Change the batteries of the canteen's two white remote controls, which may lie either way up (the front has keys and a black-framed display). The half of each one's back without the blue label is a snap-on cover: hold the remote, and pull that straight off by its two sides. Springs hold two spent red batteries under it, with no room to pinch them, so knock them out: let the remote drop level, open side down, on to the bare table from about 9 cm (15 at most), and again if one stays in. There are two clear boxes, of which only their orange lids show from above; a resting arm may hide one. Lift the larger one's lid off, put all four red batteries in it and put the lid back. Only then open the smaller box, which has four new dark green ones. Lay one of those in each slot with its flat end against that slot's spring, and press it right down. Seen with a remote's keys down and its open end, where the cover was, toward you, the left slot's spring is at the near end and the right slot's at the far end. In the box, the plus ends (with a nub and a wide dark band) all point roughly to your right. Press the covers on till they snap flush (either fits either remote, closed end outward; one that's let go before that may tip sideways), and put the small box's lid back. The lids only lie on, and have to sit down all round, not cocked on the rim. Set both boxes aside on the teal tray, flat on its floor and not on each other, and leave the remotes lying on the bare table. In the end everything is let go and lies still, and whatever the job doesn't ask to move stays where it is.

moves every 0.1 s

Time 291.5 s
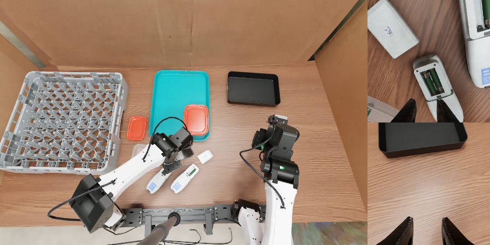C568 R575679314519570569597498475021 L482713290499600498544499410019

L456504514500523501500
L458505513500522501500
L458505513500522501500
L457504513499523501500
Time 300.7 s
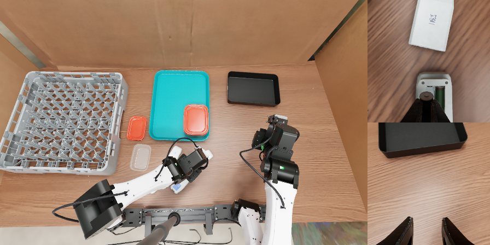C568 R575679314519570569597498475021 L508722288526594524570499429010

L502499499
hold
hold
hold
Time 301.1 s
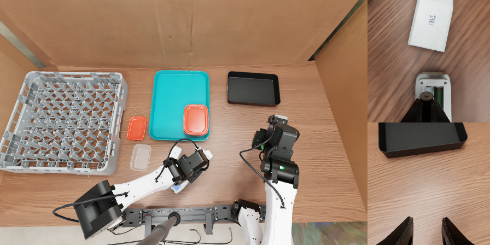C568 R575679314519570569597498475021 L508722287525594525571500429010

hold
hold
hold
L501506500501500500492
L502511500502499499492
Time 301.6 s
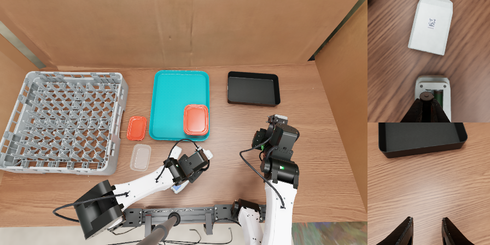C568 R575679314519570569597498475021 L509722288526593527571500429009

L500515499
L496515498
L496512498501499501492
L496510497
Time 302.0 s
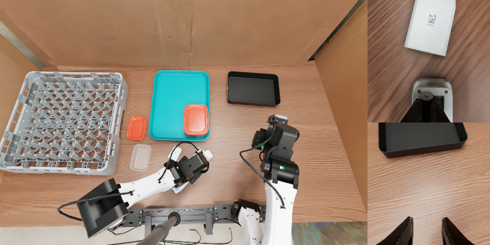C568 R575679314519570569597498475021 L509727288526592528571501430009

L496509496
L494509496
L495507497
L496504498
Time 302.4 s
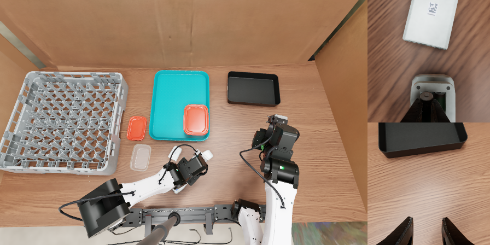C568 R575679314519570569597498475021 L508729287525592529572502430009

L498502499
hold
L498501499
L498501499
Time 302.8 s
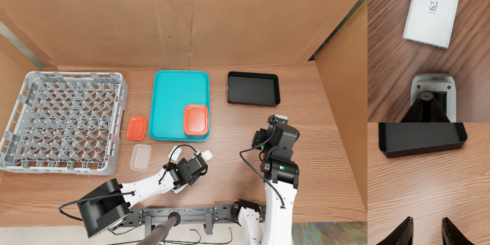C568 R575679314519570569597498475021 L508729286525592529572502430009

hold
hold
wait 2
L500499500500500500514
L500499500500500500514
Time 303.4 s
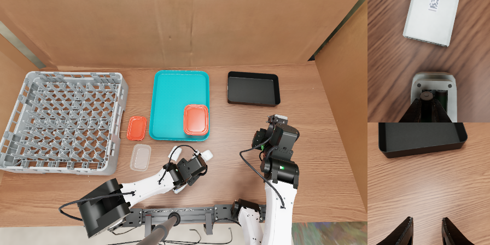C568 R575679314519570569597498475021 L508730286525593528572502430016

L501499500500500500510
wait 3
L506489503501500497500
L512479506503500495500
L511475506503500495500
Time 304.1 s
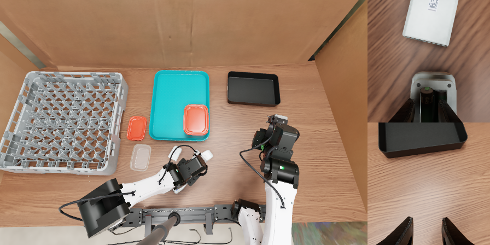C568 R575679314519570569597498475021 L508729286525593528572502430022

L511470506503500495500
L509471508498500500500
L509474510493499505500
L511478511489499508491
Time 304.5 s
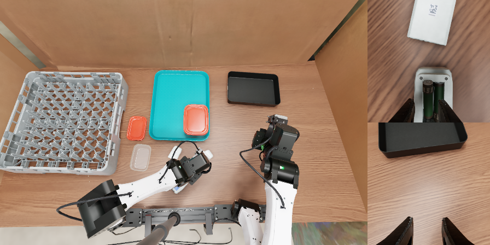C568 R575679314519570569597498475021 L508723286518595524571505430020

L511488509486499510491
L508496508486499509500
L509499508487499507500
L508502506490499504500
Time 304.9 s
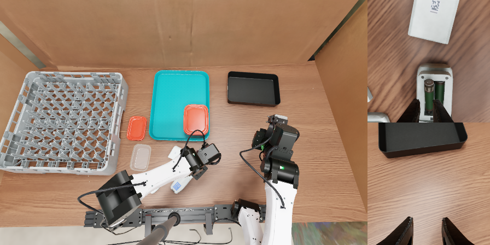C568 R575679314519570569597498475021 L509722288504599512571506430013

L507505505493499501500
L505506504495499499500
L504505505496499499500
L503506505496499500500
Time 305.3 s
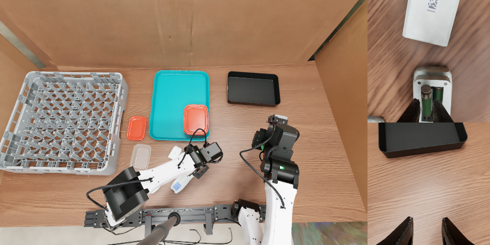C568 R575679314519570569597498475021 L509725288501600508571505430013

L503503505496499499500
L503501505497499499500
L503498505497500498500
L503498505497500498500
L503498505497500498500
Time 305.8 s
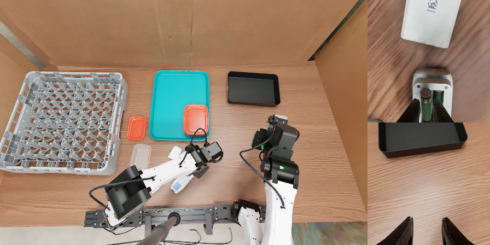C568 R575679314519570569597498475021 L510726288500600506571505430013

L503498505498500498500
L503498504
L502499501
hold
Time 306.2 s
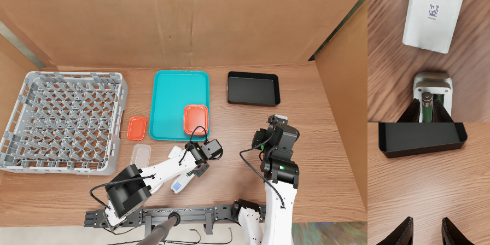C568 R575679314519570569597498475021 L510726289501600505571503430013

hold
hold
hold
L499502499499500501494
L498504497499500502494
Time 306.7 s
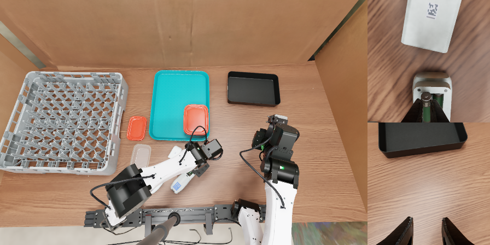C568 R575679314519570569597498475021 L510726289501600504571502430009

L497506495
L498504495
L498506495
L497508495
L496508495
L496508495
L496507495
L496507495
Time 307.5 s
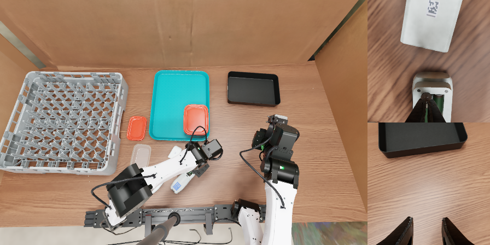C568 R575679314519570569597498475021 L510727288500600504571502430005

L496507495
L496506496
L498504497
L499502499
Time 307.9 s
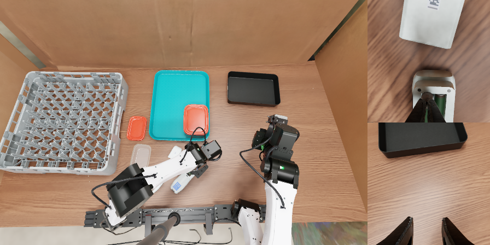C568 R575679314519570569597498475021 L509728288499600503571503430005

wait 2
L495507496498500502500
L491513492496500505500
L488516489495501506500
L486519487494501507500
L484520485494501507500
L482521484494501508500
L481522483494501508500
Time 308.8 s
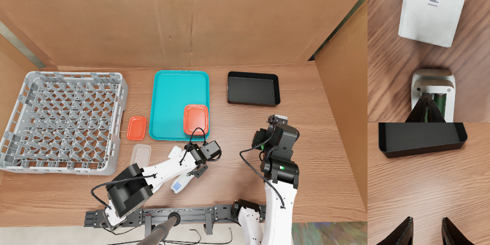C568 R575679314519570569597498475021 L509728287500600503572502430005

L481523482494501508500
L489510488498500503496
L498496494502500499500
L494499491
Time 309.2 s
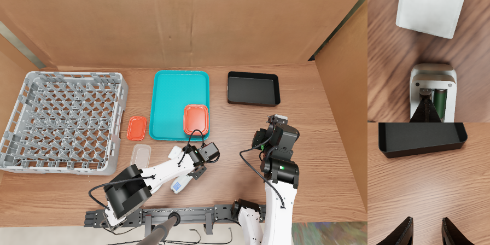C568 R575679314519570569597498475021 L507730286500600502572502431000

L497496493
L497498494
L498498495501501499500
L496501494500501501500
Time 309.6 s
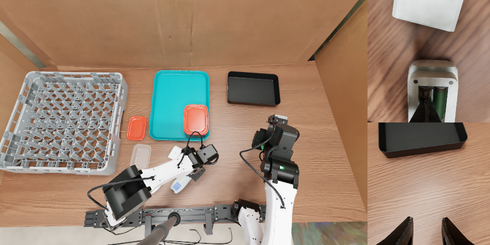C568 R575679314519570569597498475021 L506731285500600503572502431000

L495504494499501502500
L493506492499501503500
L492508492498501504500
L490511491498502505500
L489513490497502505500
L489513490497501506500
L489513489497501506500
L489513490497501506500
L489513490497502506500
L489513490497502506500
L489513490497502506500
L489513490497501506500
L489513490497501506500
L489513490497501506500
L499496499500500500500
L510479509503499494500
L509474508503499495500
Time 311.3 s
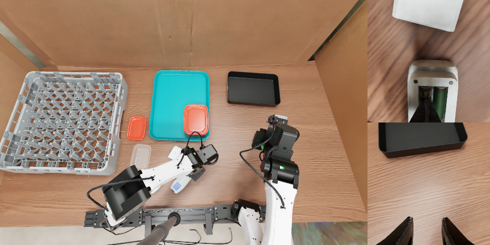C568 R575679314519570569597498475021 L506731285501600503572502431000

L509468508503499495500
L511456509504501494520
L512446510505502493520
L513451510505502492513
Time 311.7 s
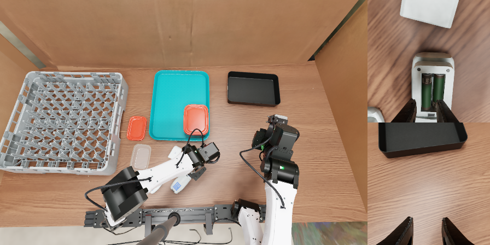C568 R575679314519570569597498475021 L507724285500600503572502431019

L512462509505502492500
L508474507504502494500
L506479505503502495500
L506479505503502495500
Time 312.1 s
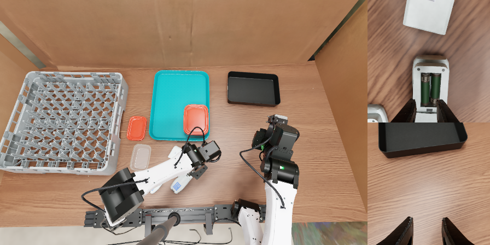C568 R575679314519570569597498475021 L508721286502600504572501431019

L506479505503502495500
L506480505503501495500
L505486504502501497500
L501494502
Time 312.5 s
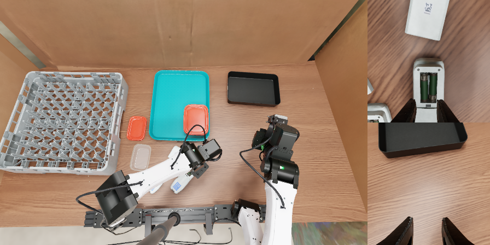C568 R575679314519570569597498475021 L510716287506600507571500430019

hold
hold
hold
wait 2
L510499511499503502540
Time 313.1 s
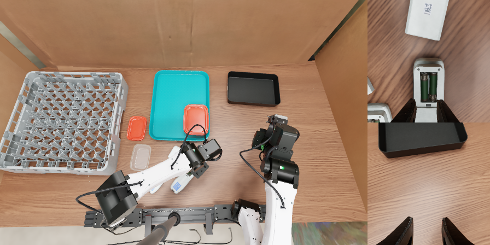C568 R575679314519570569597498475021 L510716287506600507571500429019

L520496521497507503540
L525500524497508503524
L524510522496510505505
L521513518495510506500
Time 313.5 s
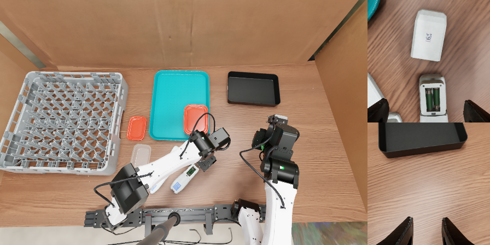C568 R575679314519570569597498475021 L517711295503600504566501424064

L520513515496509504500
L516515513497508503500
L513517510497506503500
L511518509496506503500
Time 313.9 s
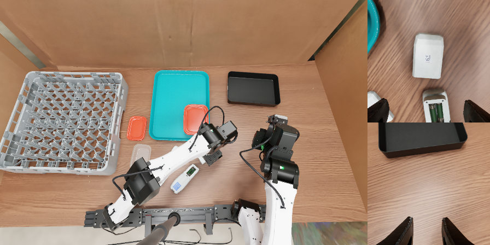C568 R575679314519570569597498475021 L522712300502600503560501420064

L507518506496504504500
L504520503497503503500
L503521500497502502500
L501523499497501502500
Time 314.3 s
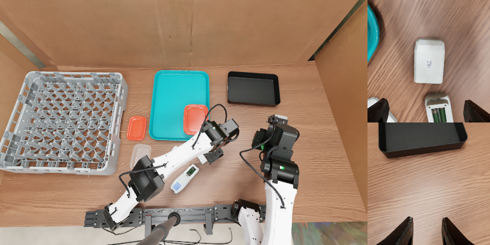C568 R575679314519570569597498475021 L523713301500600502557501418064

L500526499497500503500
L499529498497500503500
L497529497496500504500
L496528496496500505500
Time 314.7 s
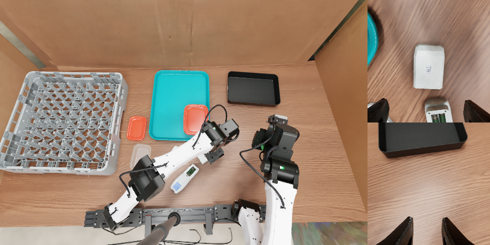C568 R575679314519570569597498475021 L524714302502600502557501418064

L496525496496500504500
L496524496496500504500
L496523496496500504500
L497523496496500504500
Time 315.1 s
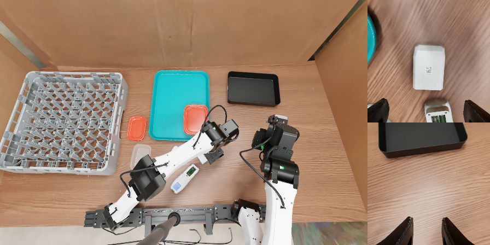C568 R575679314519570569597498475021 L524716302501600501557501418064

L497520497497500504500
L498513498498500503500
L499504499
hold
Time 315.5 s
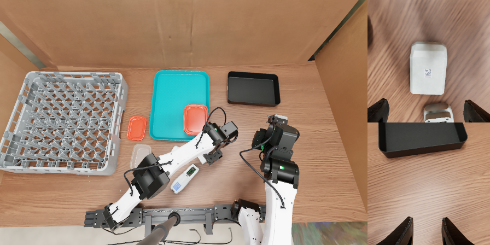C568 R575679314519570569597498475021 L523721301498600499557500418064

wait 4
L501510500500501499500
L501520500
L498524499500502500500
L498517498
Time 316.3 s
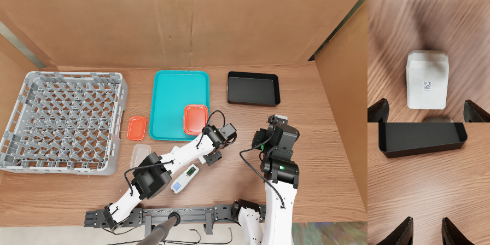C568 R575679314519570569597498475021 L524727301499600499557500418064

L498514499
L500512500
L499513500
L499513500
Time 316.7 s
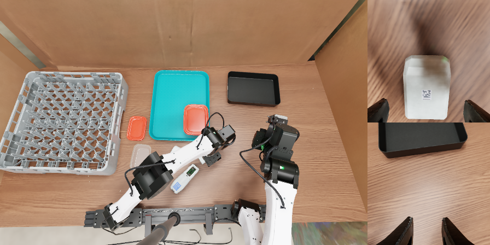C568 R575679314519570569597498475021 L524730301500600500556500417064

L498514499
L498514499
L498514499
L498513500
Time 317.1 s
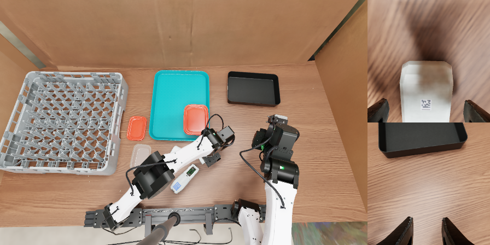C568 R575679314519570569597498475021 L524733301500600500556500417064

L498510500
L498507500
L498505500
L498505500
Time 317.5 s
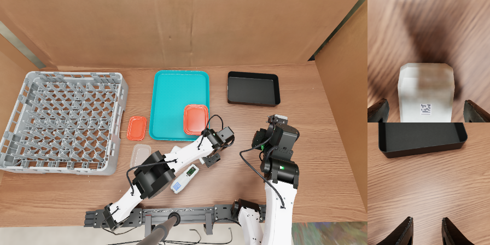C568 R575679314519570569597498475021 L524734301499600499556500417064

L499504500
L499503500
L499502501
hold
